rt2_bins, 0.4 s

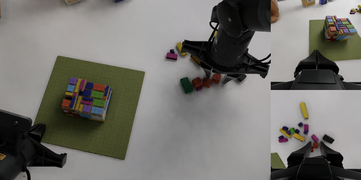R 282 -238 14, 0 0 -100, -60 -80 0, 27. L 265 136 14, 60 -38 -70, -54 -84 0, 0. Camera 8 -3 688, 39 -9 -92, -27 -96 -2

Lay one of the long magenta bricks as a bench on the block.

0 129 127 128 128 128 126 233 128 128 128 128 128 128 255
